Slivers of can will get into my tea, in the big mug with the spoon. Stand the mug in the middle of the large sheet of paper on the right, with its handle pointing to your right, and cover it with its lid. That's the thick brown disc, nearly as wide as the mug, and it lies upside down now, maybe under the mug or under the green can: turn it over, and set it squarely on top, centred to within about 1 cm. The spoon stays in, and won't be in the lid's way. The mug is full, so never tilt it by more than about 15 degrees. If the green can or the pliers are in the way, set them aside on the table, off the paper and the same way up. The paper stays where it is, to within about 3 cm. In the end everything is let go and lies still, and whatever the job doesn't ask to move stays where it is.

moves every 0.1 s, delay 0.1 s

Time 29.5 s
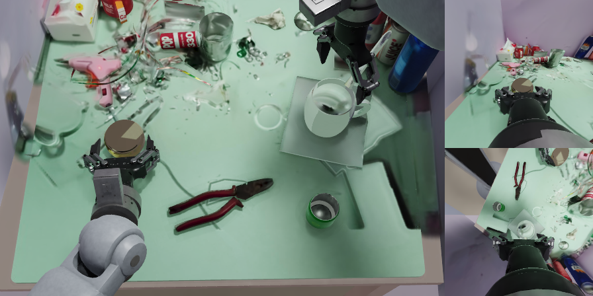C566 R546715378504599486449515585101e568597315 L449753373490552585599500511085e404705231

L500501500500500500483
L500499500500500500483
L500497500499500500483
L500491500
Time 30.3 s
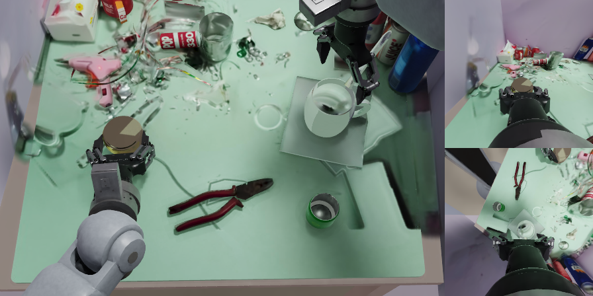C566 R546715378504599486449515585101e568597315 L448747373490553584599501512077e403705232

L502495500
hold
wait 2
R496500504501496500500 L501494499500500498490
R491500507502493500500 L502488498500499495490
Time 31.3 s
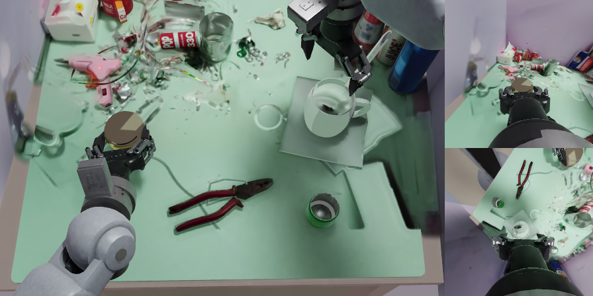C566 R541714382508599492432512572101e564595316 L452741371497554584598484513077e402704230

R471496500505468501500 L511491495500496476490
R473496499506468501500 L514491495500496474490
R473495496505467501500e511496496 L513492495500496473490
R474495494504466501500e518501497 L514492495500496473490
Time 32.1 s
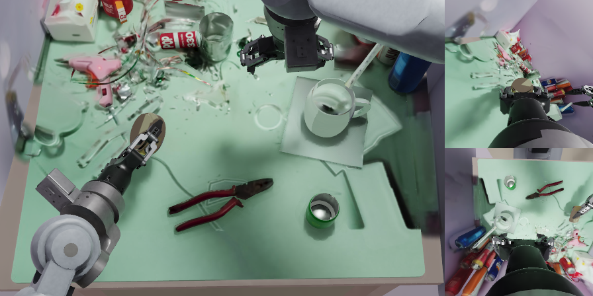C566 R520710383503599514401505487101e570592313 L464732367529547583560423523077e410706217

R479496491502473502500e515506498 L510496496498497477490e504499491
R480497490501475503500 L510495496499497478490e501498492
R482497490501476503500 L510497496499498480490
R486496491501476501500e486477494 L511497496498498479490
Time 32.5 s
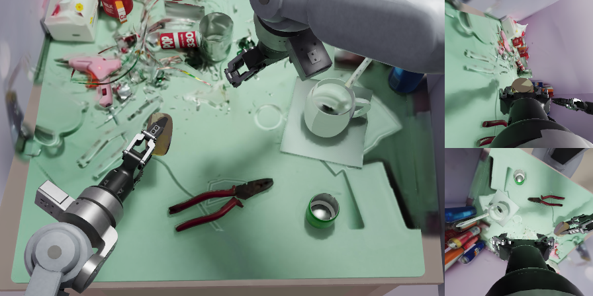C566 R511708380494598517413503450101e573591311 L469729366540538583531409526077e413706213

R487496491501476501500e488483495 L511495496498498478490
R486496491501477501500 L511496496499497479490e499498495
R485496490500477501500 L511496497499497478490e494498496
R482496488500475502500 L513497495498499478490
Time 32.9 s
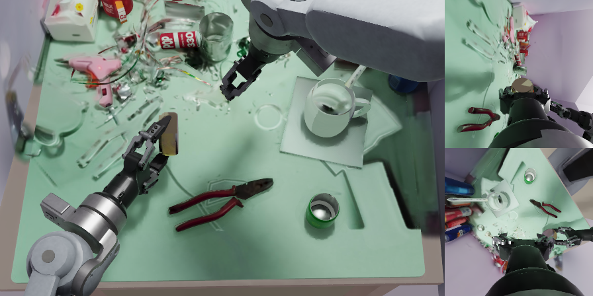C566 R504706376487598514436503423101e570585310 L474725364548525584499404529077e417706210

R480495487500473503500e486487496 L516495495498499474490
R479494484499471503500e481485496 L517493495498498471490
R483494482500470501500 L517493496497498470490e503501500
R484495481499470502500 L517492496497498470490e497500503
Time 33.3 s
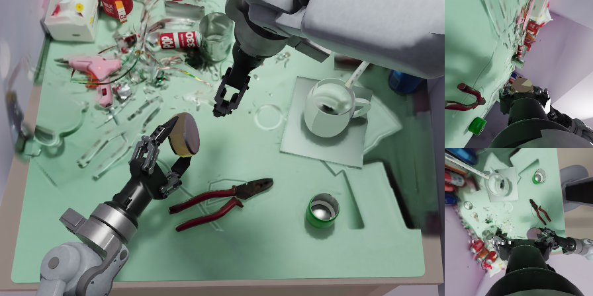C566 R495704369478597506473500404101e566582309 L480720362553508584462413532077e421707209

R486497480498475502500 L517494497498499476490
R491499482499481501500e503507503 L516494498499500480490
R495506484499487501500e510511504 L510494500499500486490e494501507
R494511482498492502500 L505496501499499491490e482499509
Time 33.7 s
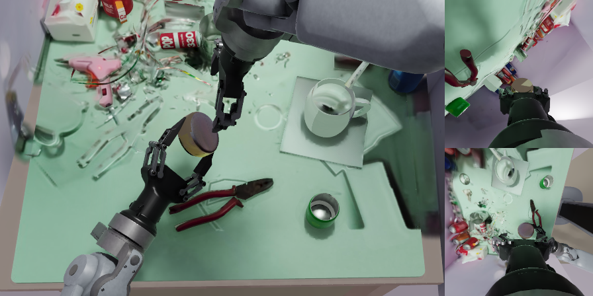C566 R490703362476597498507499400101e564582309 L486717361553493585435432534077e422707209

R498509488499496501500 L503499500500500497490
R499503496 L503501500
R501501500
hold
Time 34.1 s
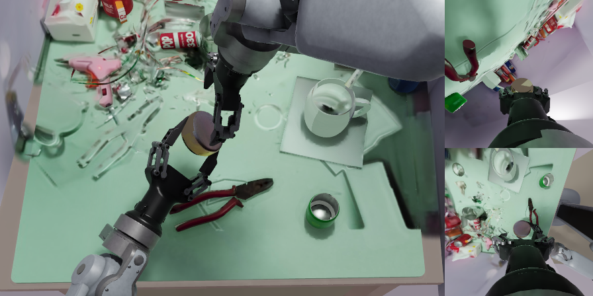C566 R488706358475597495512498401101e565584310 L487716361552490585432436535077e418707212

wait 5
R497510499
R494521497
R492526496
R492525497e502526511
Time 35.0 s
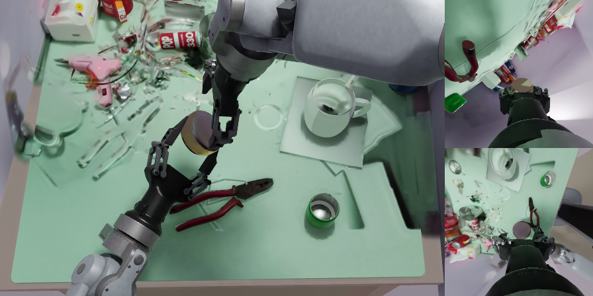C566 R487711358475597495512499401101e565587312 L487716361552490585432436534077e418707212

R494521499e506526510
R493516498
R495511500
R497509501
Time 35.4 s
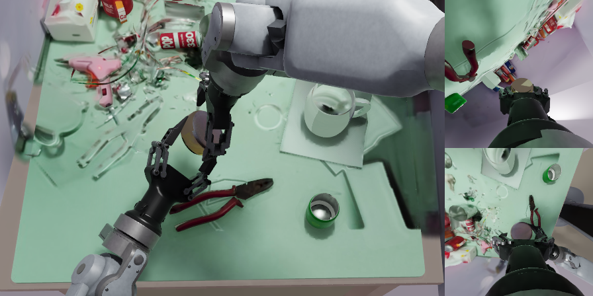C566 R485718357475597495512498401101e565595315 L487716361552490585432436534077e418707212

R498505501500500500460e504512503
R499502501500500500460e506511502
R499500500500501500467
R499500500500501500484
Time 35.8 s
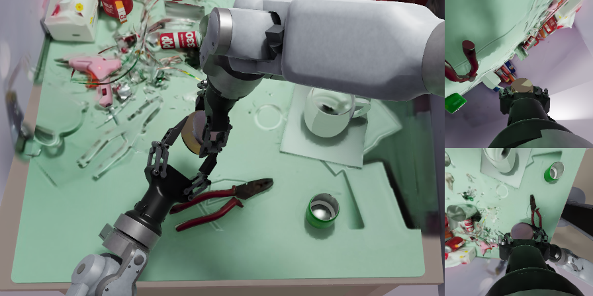C566 R484721357475597495513499401077e566598316 L487716361552490585432435534077e418707212

R499499500500500500483
R499499500499500500483
hold
hold
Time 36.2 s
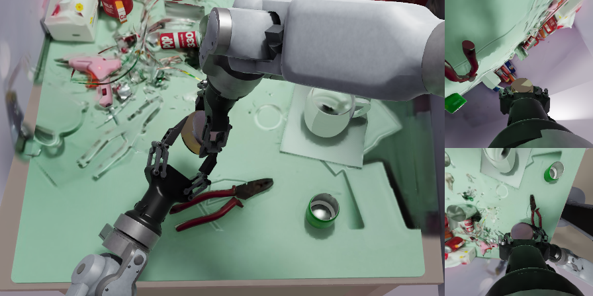C566 R484721357475597495513498401077e566599316 L487716361552490585432436534077e418707212

hold
hold
L500500499500500500526
L500500499500500500526
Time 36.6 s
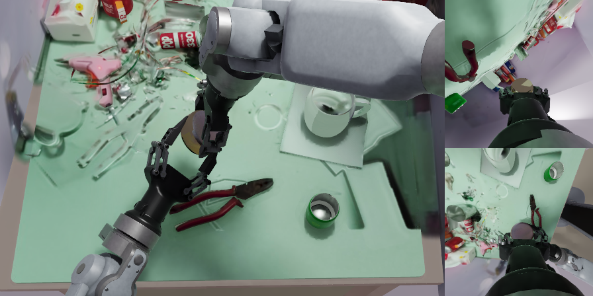C566 R484721357475597495512498401077e566599316 L487716361552490585432435534078e418707212

R502496501 L496500492500500500521e482495498
R504493501 L491500484500500500507e476491492
R514490504502497496490 L488502475
R523489506503494492490e502489496 L487500471
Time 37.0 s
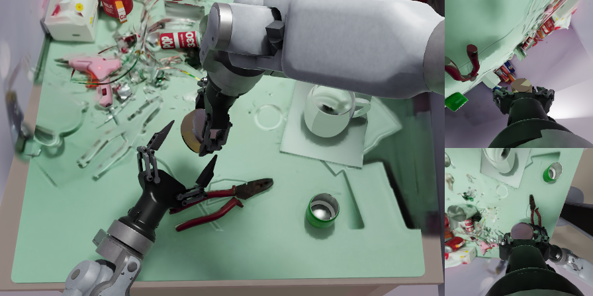C566 R485719357476597495513498401077e566597316 L484716357552490585432435534101e412705210

R537495511506489485490e492486497 L487499474
R544500514507485480490 L488498480
R551504517509482475490 L492497485
R554506519511481474490 L493498488
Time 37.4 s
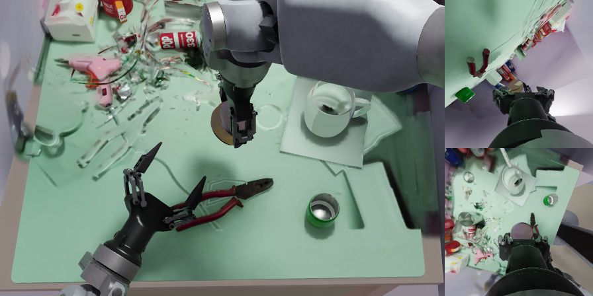C566 R500718361500600500530500405077e562592315 L480715348552490585432435534101e407700202

R554507518512482476490e485494499 L494498490
R553508515511483477490e493501501 L494499492
R542509510509487482490 L495499494
R535508507508489486490 L496499495
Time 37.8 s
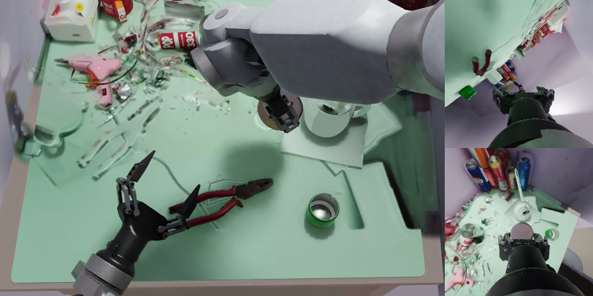C566 R519720369528594518551501414077e555588314 L478715345552490585432435534101e406698199

R528505508506492490490e499501501 L497499496
R523502509505494492490e502502501 L498500497e493496499
R513501505503497496490 L498500498e493497500
R506502499
